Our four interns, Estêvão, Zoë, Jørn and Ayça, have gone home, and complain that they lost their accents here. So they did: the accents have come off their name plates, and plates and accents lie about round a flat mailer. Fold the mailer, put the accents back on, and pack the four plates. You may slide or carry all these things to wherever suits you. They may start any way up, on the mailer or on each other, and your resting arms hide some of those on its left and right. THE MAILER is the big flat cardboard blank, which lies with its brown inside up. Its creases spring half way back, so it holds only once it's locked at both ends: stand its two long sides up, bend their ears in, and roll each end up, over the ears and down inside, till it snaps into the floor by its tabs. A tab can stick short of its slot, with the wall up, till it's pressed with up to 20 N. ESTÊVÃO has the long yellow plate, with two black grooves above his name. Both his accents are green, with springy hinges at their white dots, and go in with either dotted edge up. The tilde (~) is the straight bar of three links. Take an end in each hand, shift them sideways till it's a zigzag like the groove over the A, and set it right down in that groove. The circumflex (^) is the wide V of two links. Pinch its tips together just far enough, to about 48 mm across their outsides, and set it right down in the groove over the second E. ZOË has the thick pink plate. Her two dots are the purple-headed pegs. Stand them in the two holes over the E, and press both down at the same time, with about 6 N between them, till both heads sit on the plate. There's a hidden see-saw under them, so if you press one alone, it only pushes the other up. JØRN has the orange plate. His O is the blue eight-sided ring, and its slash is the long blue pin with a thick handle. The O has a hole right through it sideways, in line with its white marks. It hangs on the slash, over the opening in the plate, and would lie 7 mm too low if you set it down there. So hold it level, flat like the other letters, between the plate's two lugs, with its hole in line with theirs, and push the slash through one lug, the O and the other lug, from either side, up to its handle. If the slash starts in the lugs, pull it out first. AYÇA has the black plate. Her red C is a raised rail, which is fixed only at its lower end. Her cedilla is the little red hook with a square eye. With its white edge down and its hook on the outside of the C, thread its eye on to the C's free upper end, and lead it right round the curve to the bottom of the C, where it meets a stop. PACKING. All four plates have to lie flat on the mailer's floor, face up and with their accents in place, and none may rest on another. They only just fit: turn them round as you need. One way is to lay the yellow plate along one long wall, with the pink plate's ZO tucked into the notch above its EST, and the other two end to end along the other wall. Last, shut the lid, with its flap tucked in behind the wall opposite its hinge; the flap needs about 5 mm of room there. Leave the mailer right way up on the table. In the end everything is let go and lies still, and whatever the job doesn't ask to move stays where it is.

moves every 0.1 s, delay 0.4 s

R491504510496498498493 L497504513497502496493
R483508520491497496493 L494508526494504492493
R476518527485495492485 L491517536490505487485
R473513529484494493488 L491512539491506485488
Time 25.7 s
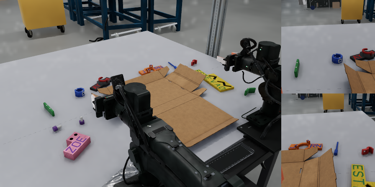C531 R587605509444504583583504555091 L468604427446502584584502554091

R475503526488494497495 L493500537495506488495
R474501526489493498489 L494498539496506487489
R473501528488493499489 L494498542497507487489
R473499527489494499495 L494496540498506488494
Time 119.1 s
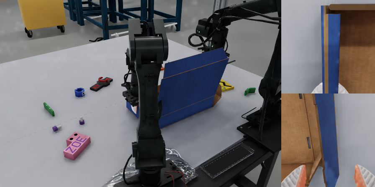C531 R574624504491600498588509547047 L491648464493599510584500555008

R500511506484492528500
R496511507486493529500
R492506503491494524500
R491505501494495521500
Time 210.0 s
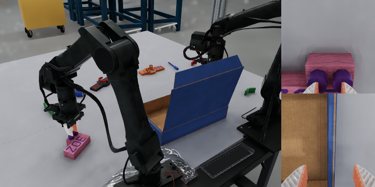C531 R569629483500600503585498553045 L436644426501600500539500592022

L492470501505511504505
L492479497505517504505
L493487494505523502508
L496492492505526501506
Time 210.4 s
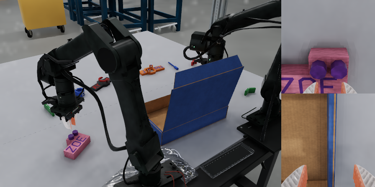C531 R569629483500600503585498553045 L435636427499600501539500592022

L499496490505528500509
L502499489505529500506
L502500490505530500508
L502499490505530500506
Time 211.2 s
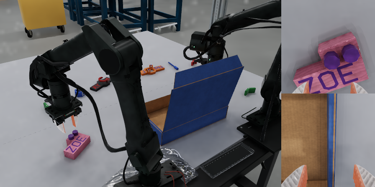C531 R569629483500600503585498553045 L435636420505600505574493567042

L501498491508530502508
L499496493509530503506
L499495493510530504506
L499494493510530505500
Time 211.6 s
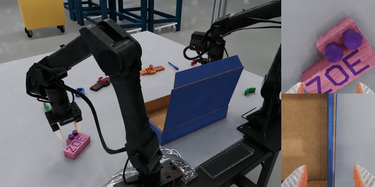C531 R569629483500600503585498553045 L436639417508599507587490548051

L499494493510529505500
L499494494510529506500
L499495494510529506500
L499495494510529506500
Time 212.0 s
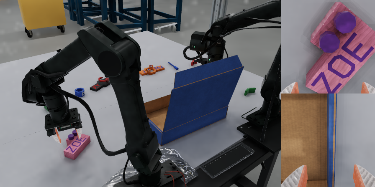C531 R569629483500600503585498553045 L437640413510599511597487523060

L498494497508522505500
L499495497508520505500
L499496497508519505500
L499497496508519505500
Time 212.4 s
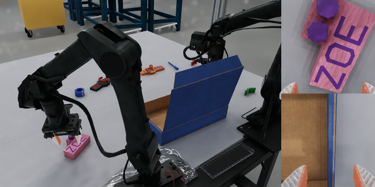C531 R569629483500600503585498553045 L437641409511598516599490493061

L498497497508518506500
L499497498508517505500
L499496499506512504500
L499494501505508504500
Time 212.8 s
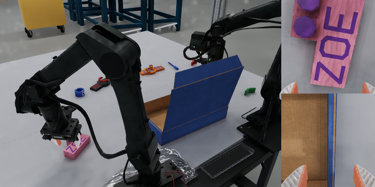C531 R569629483500600503585498553045 L437642408512598518597492477061

L499493502504505503500
L499493502504503502500
L498492502504502502500
L498492502504502502500
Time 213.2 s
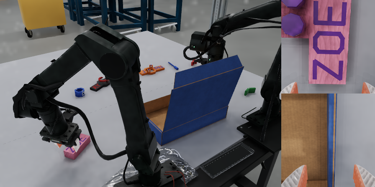C531 R569629483500600503585498553045 L437644406512597520593496464061

L498492502503501502500
L498492502503501502500
L498492502503501502500
L498492502503501502500
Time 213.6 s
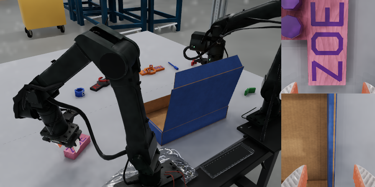C531 R569629483500600503585498553045 L437644406512597521592497462061

L498492502503501502500
L498492501503501502500
L498493501503501502500
L498495501
L499497501
L499497501
L499497501
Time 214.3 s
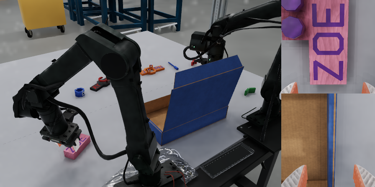C531 R569629483500600503585498553045 L437643406511597522592498461061

L499497500
L499497500
L499497500
L499497501
L499497501
L499498501
L499498501
L500499501
L500500502
L501504503
L502508504
L503511505
L504513505
L505515505
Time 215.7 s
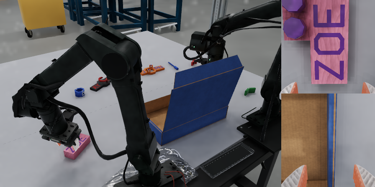C531 R569629483500600503585498553045 L437643407510597523592500461061

L507517506
L508518506499500496500
L508518505499500496500
L507517504499499496500
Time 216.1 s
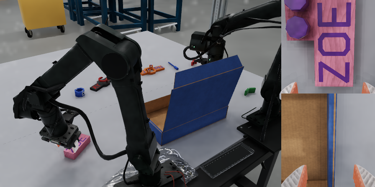C531 R569629483500600503585498553045 L436645407507597524592503461061

L507516504499499496500
L507517504499499496500
L508517504499500496500
L508514503499500496500
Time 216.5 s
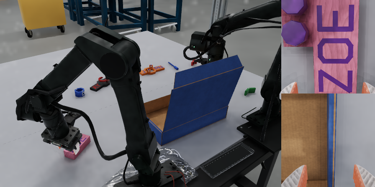C531 R569629483500600503585498553045 L436648408507597524592503461061

L507511503499500496500
L506509503499500496500
L506509503499500496500
L506509503499500497500
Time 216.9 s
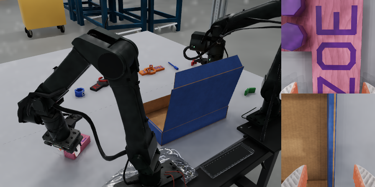C531 R569629483500600503585498553045 L436650409507597524592503461061

L505508503499500497500
L506508503499500496500
L506508502499500496500
L505508503499500497500
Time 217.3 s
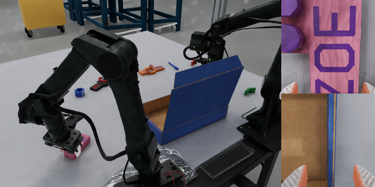C531 R569629483500600503585498553045 L437651409508597524592503461061

L505508502499500497500
L506508502499500497500
L505508502499500497500
L506508502499499496500
L505508502499499497500
L505508502499500497500
L507511503499500495500
L509513504499500494500
L510514504499500494500
L508511504499500495500
L507509504499500496500
L504505502500499498500
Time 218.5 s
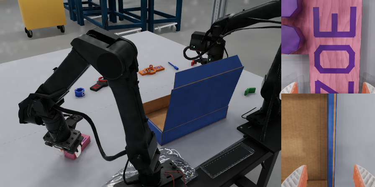C531 R569629483500600503585498553045 L437651409508597524592502461061

L501502500500499499500
L501502499
L501502501
L501502501
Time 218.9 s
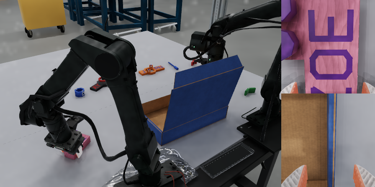C531 R569629483500600503585498553045 L438652409510597524592500461061

L501502501
L501502501
L501502501
L502502501
L501502501
L501502501
L501502501
L501502501
L501502501
L501502501
L501502501500500500492
L502502501500501500492
L501501501500501500484
L502502500500500499484
L502502500500500499484
L502501500500500500490
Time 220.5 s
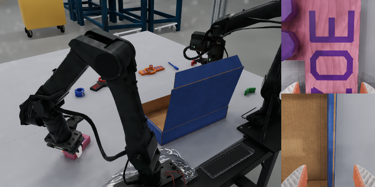C531 R569629483500600503585498553045 L438652409510597524592500461054

L498495501500500501492
L494488503500500502492
L496480505
L496471509501501503490
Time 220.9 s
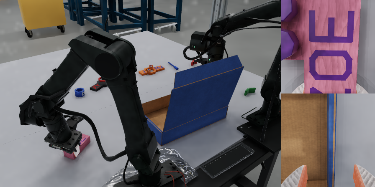C531 R569629483500600503585498553045 L438652409510597524592500461040

L502469520501502505490
L508469530501502507490
L514471535501501506490
L517474533500499505490
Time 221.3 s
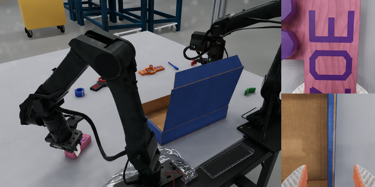C531 R569629483500600503585498553045 L439651409513597523592497462040

L518476532500498504490
L519477532500498504490
L512480523500497504490
L512480524501497505490
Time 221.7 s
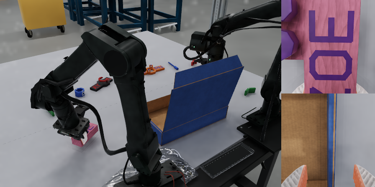C531 R569629483500600503585498553045 L446644420512597522590499457040

L514478527501498505490
L519476533501499505490
L510478526502498505490
L510477526503497505490
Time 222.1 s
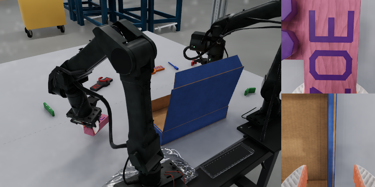C531 R569629483500600503585498553045 L453641428513597520590497457040

L513476529502497505490
L519474535502499505490
L511477527503498505490
L511479526503497505490
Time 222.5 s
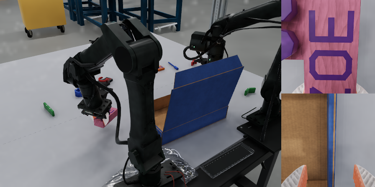C531 R569629483500600503585498553045 L461639436513597519590496456040

L515480528502498504490
L520478535503499504490
L512483527503498503490
L513489526501497503490
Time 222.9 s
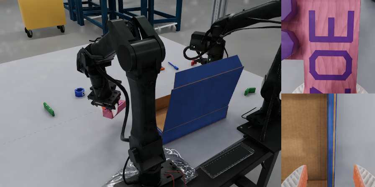C531 R569629483500600503585498553045 L468635444513597518589497455040

L517493528500498503490
L522492535
L513492526501498502490
L512494526502498502490
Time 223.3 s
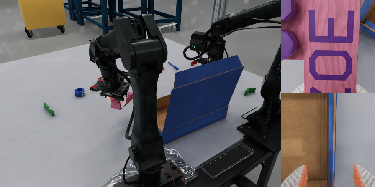C531 R569629483500600503585498553045 L475631452512597519589498455040

L516496530502498503490
L523498536502499503490
L515496528503499503490
L512497529503498503490
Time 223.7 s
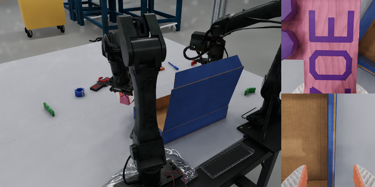C531 R569629483500600503585498553045 L482631461512598518589498454040

L514498533504499503490
L520501540504499503490
L515500529503499502490
L514501529504499502490
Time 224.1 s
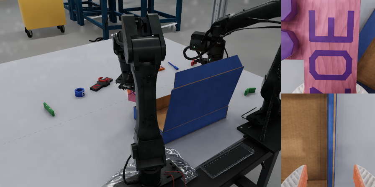C531 R569629483500600503585498553045 L490633467513598517588497453040

L516502533505499502490
L520506539505499502490
L516503529503500502490
L514505528503499502490
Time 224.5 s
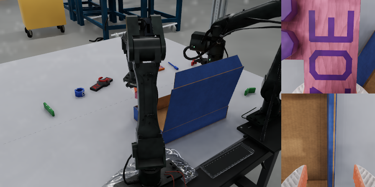C531 R569629483500600503585498553045 L496636476513598517588497453040

L512504529504499502490
L513506530505499502490
L513506526504500502490
L509502522504500502490
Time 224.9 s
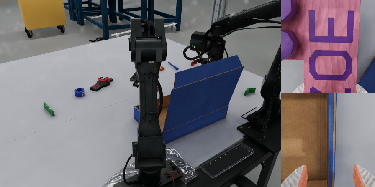C531 R569629483500600503585498553045 L503640484514597518588497452040

L506499521504499502490
L505497520504499502490
L505497519504500502490
L505498517504500502490
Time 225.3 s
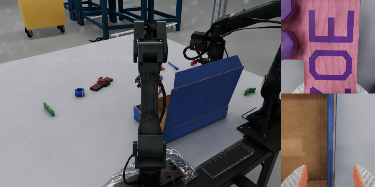C531 R569629483500600503585498553045 L508644490514597519588496452040

L504498516504500502490
L504497516504500502490
L504497516504500502490
L503496515504500503490
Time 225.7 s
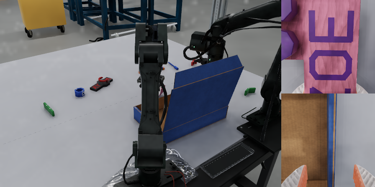C531 R569629483500600503585498553045 L510646494515597519588496453040

L502495513504500503490
L500493511504500503490
L499493511504500502490
L498493511504500502490
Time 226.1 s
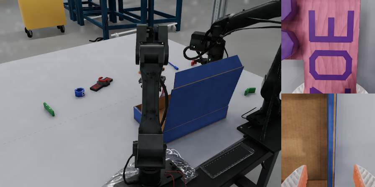C531 R569629483500600503585498553045 L512647495515597519588496453040

L499493511504500502490
L499493511504500502490
L499493511504500502490
L499493511504500502490
L499493511504501502490
L498494508504500502490
L499497504502501502490
L499498502
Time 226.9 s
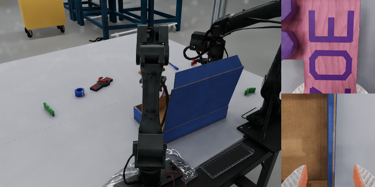C531 R569629483500600503585498553045 L512647496515597519588496453040

hold
hold
hold
hold
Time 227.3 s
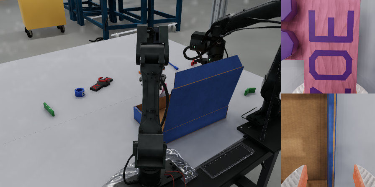C531 R569629483500600503585498553045 L512646498514596522588498453040

hold
L500504500
L500509500
L500512499
L500513498
L500513496
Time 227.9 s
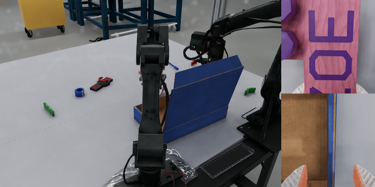C531 R569629483500600503585498553045 L512646499513596523588499453040

L500516494
L499518493
L500519491497500500490
L500517490497500500490
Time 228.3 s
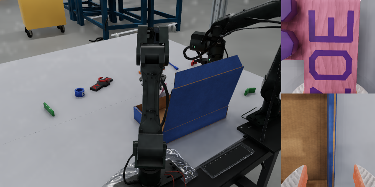C531 R569629483500600503585498553045 L512647500513596525588500452040

L500513491497500500490
L500511491
L499510492
L499510492
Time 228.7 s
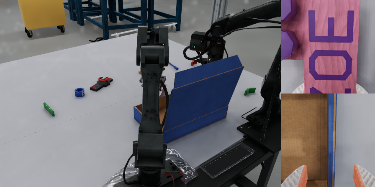C531 R569629483500600503585498553045 L512649501513596525588501452040

L499510492
L499510492
L500510492
L500508493
L500505496
L500503497
L500503498
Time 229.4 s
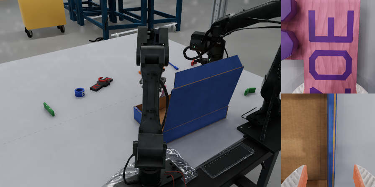C531 R569629483500600503585498553045 L512651499513596524588500452040

L500503498
L500503498
L500503498
L500503498
L500503498
L500502498
hold
L500501498
hold
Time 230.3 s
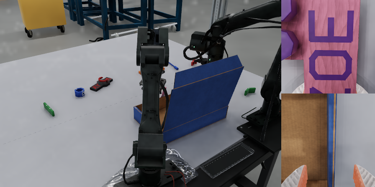C531 R569629483500600503585498553045 L512652499513596523588500452040

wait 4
L500501498
L500501498
L500501498499500500515
L500501499499500500515
L500500500500500500510
hold
L500498501
L500497503
